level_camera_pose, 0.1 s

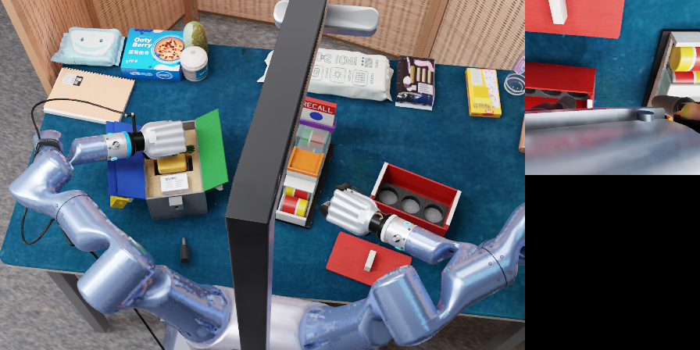R 196 1308 635, 12 91 40, -96 0 29, 75, tips -23 59 137, -29 153 136, -29 83 76, -47 87 73, -63 88 64. L -225 1361 821, -2 99 14, 99 0 15, 57, tips 33 71 137, 38 146 134, 36 85 76, 53 87 71, 71 91 66. Camera 1463, 0 87 48, 100 0 0
R549827409512591540404500529075t500500500i500500500m500500500r500500500l500500500 L444840455498599514599500515057t500500500i500500500m500500500r500500500l500500500

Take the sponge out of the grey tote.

R549827409512591540404500529082 L444840455498599514599500515050
